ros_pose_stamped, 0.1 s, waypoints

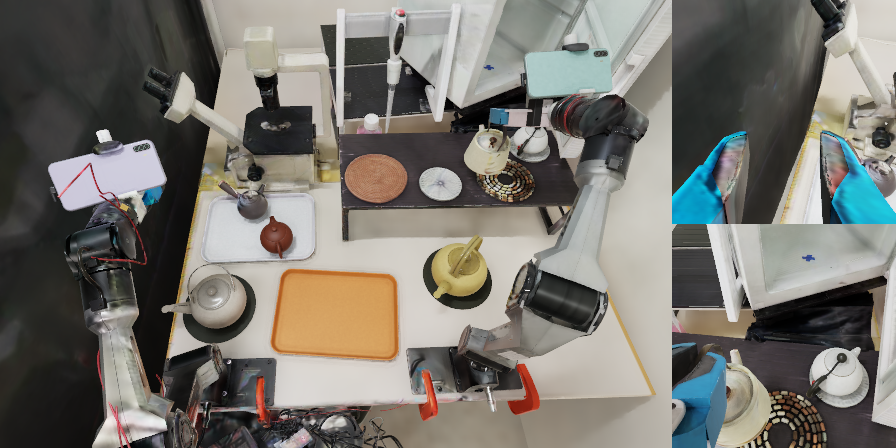R 435 -367 346, 81 3 -59, 4 -100 1, 9. L 317 392 312, 82 28 -50, 31 -95 -2, 56. Camera -182 11 905, 54 -2 -84, -5 -100 -1
right_pose: {position: {x: 0.4348, y: -0.3671, z: 0.3465}, orientation: {x: -0.890, y: -0.020, z: -0.455, w: 0.006}}
right_gripper: {position: 0.0087}
left_pose: {position: {x: 0.3171, y: 0.3924, z: 0.3124}, orientation: {x: -0.855, y: -0.132, z: -0.494, w: 0.091}}
left_gripper: {position: 0.0558}

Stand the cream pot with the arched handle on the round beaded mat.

right_pose: {position: {x: 0.4165, y: -0.3975, z: 0.3421}, orientation: {x: -0.891, y: -0.025, z: -0.454, w: 0.016}}
right_gripper: {position: 0.0000}
left_pose: {position: {x: 0.3169, y: 0.3924, z: 0.3122}, orientation: {x: -0.858, y: -0.128, z: -0.489, w: 0.087}}
